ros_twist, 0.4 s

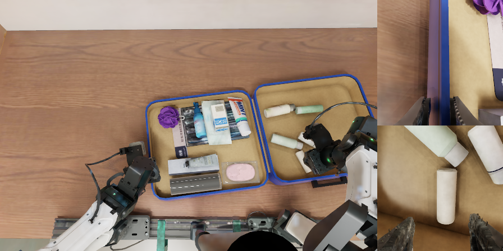R 208 -350 98, 17 9 -98, 40 -92 -1, 46. L 206 160 44, 64 -16 -75, 13 -94 31, 15. Camera 18 16 914, 34 2 -94, 1 -100 -2

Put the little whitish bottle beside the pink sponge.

right_twist: {linear: {x: -0.001, y: 0.001, z: -0.085}, angular: {x: 0.01, y: 0.01, z: 0.00}}
right_gripper: {position: 0.045}
left_twist: {linear: {x: 0.000, y: 0.000, z: 0.000}, angular: {x: 0.00, y: 0.00, z: 0.00}}
left_gripper: {position: 0.008}
